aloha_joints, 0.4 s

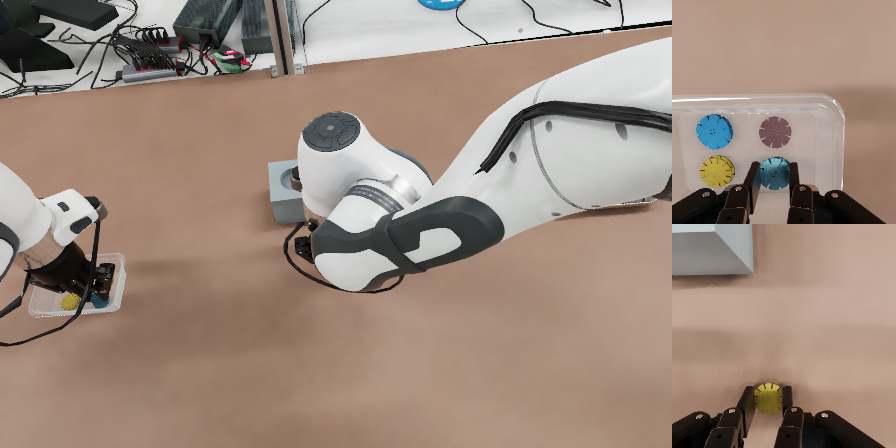R joints 40 38 6 -103 -6 144 49, 452 -53 21, 0 3 -100, 1 -100 -3, 28. L joints -11 17 -8 -142 8 158 -21, 447 373 27, 1 0 -100, -8 -100 0, 27. Camera 57 -42 799, 52 -2 -85, -11 -99 -4
[-0.184, 0.291, -0.143, -2.473, 0.141, 2.761, -0.363, 0.31, 0.691, 0.671, 0.112, -1.803, -0.102, 2.511, 0.860, 0.32]

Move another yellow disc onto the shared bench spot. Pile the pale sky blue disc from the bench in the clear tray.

[-0.189, 0.302, -0.141, -2.482, 0.150, 2.775, -0.371, 0.46, 0.685, 0.672, 0.117, -1.816, -0.097, 2.526, 0.855, 0.57]
